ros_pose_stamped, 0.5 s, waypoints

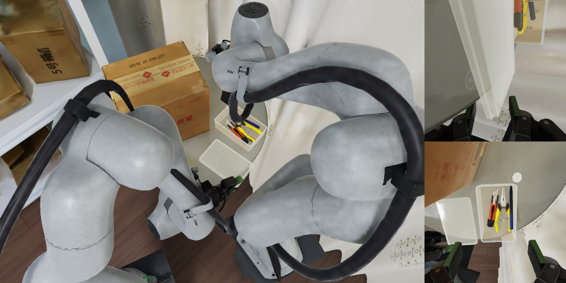R 378 -316 214, 1 2 -100, 42 -91 -2, 91. L 173 -223 4, 18 -90 -40, 8 -39 92, 49. Camera -119 5 1055, 41 -19 -89, -42 -91 0
right_pose: {position: {x: 0.3776, y: -0.3158, z: 0.2140}, orientation: {x: -0.977, y: -0.214, z: -0.009, w: 0.010}}
right_gripper: {position: 0.0908}
left_pose: {position: {x: 0.1730, y: -0.2234, z: 0.0044}, orientation: {x: 0.831, y: 0.083, z: 0.054, w: 0.547}}
left_gripper: {position: 0.0495}

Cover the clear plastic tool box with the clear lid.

right_pose: {position: {x: 0.3762, y: -0.3201, z: 0.2157}, orientation: {x: -0.977, y: -0.213, z: 0.000, w: -0.002}}
left_pose: {position: {x: 0.1733, y: -0.2231, z: 0.0049}, orientation: {x: 0.830, y: 0.081, z: 0.053, w: 0.549}}
left_gripper: {position: 0.0498}
